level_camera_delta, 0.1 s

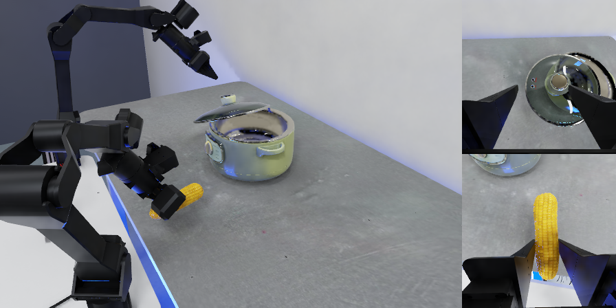R -139 501 648, 42 84 33, 64 -2 -77, 31. L -63 357 1119, 69 72 7, 27 -16 -95, 85. Camera 586, 0 50 87, 100 0 0

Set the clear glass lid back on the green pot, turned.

R500500500500500500469 L506505492496502497501
